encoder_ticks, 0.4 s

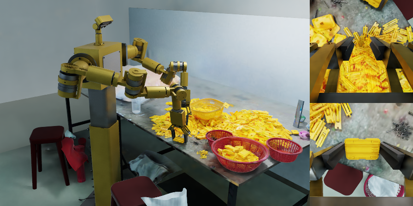R joints -14 90 17 -25 77 75 -40, 515 -53 16, 4 23 -97, 98 -21 -1, 72. L joints 16 89 -27 -60 -63 89 7, 500 76 75, 8 -27 -96, -96 -28 0, 36. Camera 940 -1675 873, -32 88 -34, 94 34 0
1890,3076,2237,1766,2926,2900,1598,72,2233,3060,1742,1363,1328,3057,2123,36

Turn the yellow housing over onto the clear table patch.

1884,3076,2245,1766,2919,2896,1596,65,2240,3059,1744,1363,1332,3051,2123,36
